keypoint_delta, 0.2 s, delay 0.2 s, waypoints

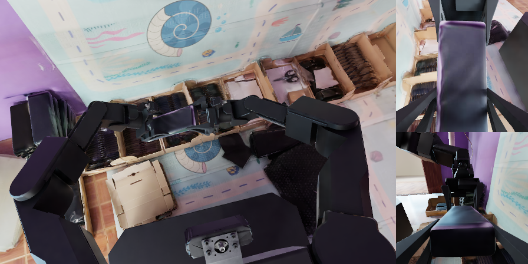R -29 852 380, -99 0 -12, -12 -1 99, 70. L -112 880 372, 81 58 11, 13 0 -99, 71. Camera 1182, 0 93 36, 100 0 0

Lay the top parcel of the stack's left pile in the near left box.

R500500499503499471497500531 L499501500495501542505501461
